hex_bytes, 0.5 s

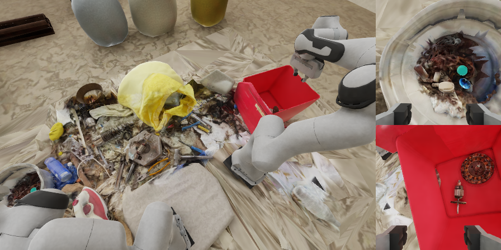R 638 648 627, 7 94 -33, -10 34 94, 60. L -917 801 -21, -22 98 2, 73 15 67, 54. Camera 1051, 0 90 44, 100 0 0

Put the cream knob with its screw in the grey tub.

done
